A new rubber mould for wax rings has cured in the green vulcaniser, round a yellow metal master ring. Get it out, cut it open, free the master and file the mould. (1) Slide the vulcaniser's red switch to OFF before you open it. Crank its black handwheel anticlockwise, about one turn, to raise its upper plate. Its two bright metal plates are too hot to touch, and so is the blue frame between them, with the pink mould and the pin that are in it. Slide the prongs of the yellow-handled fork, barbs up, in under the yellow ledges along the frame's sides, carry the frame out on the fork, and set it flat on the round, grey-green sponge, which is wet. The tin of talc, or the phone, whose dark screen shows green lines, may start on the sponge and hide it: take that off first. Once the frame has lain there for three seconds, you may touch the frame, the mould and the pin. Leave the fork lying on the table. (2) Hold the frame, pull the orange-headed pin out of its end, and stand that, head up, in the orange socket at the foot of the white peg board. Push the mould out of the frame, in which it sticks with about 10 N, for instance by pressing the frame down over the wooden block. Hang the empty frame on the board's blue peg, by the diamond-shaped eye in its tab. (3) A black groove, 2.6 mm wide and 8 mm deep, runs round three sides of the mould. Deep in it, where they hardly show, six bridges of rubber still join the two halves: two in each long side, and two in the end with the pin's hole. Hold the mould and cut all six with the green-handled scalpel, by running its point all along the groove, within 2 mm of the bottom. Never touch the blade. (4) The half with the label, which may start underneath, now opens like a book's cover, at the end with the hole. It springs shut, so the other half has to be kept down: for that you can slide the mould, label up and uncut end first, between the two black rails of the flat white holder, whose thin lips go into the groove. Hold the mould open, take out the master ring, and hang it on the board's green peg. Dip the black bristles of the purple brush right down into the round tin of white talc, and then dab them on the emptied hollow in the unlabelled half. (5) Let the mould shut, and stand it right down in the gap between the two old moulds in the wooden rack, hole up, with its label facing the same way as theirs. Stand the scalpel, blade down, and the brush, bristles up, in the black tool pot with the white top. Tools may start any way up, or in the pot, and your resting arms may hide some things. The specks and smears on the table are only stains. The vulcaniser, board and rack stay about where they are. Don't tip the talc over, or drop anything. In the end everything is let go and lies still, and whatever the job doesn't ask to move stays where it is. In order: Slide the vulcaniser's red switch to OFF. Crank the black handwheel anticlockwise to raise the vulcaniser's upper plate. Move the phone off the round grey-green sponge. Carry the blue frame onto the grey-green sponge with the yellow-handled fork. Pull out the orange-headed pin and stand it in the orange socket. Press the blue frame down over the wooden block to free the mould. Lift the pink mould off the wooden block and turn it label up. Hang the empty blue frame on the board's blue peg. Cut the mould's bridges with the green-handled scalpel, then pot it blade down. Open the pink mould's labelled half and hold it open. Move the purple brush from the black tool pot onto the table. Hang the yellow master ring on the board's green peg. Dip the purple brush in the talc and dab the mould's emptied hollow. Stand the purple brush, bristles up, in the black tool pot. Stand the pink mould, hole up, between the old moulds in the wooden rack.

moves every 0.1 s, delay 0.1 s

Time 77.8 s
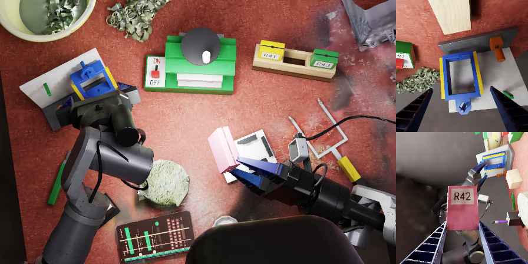C577 R514737289412476541468594486054e609703241 L443753330475576560405491472100e434716228

L496496488503525513500
L496496489504525513494
L495497488503525513495
L496497488503525513494e469480475
